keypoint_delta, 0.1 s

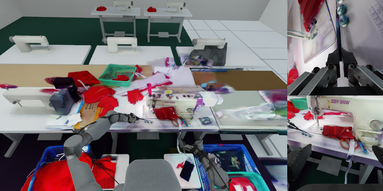R 342 936 492, -28 26 92, 95 -4 30, 100. L -17 1089 750, 67 62 40, -19 67 -72, 4. Camera 1108, 2 72 69, 100 -2 0

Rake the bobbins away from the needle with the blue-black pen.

R482503525505513491477513493 L490480503501497505499503498
